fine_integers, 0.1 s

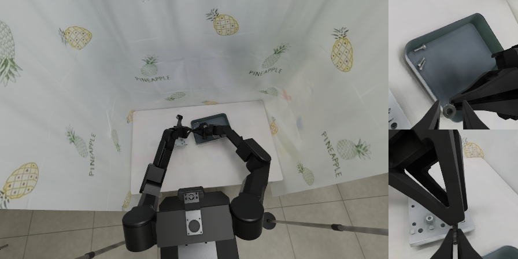R 523 -41 123, 25 92 -31, 97 -24 7, 4. L 526 -15 144, 39 -66 -65, -44 -75 49, 21. Camera 30 -17 1292, 40 -2 -92, -10 -100 -2
52270,-4052,12323,-16233,-13412,-12463,407,52586,-1482,14403,23519,-3958,7111,2131

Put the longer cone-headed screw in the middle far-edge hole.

52266,-4052,12317,-16233,-13411,-12462,11,52471,-1390,14186,23599,-3965,7092,2187
